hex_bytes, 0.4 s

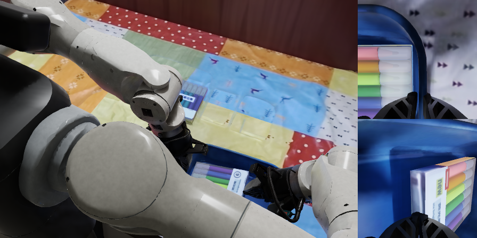R 164 780 401, -55 79 28, -73 -62 30, 0. L 14 769 457, 19 98 -8, -91 21 35, 3. Camera 830, 0 79 62, 100 0 0

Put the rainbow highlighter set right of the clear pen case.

80B98F7325D863F847C4C7FD7F180280E7FC804FFF
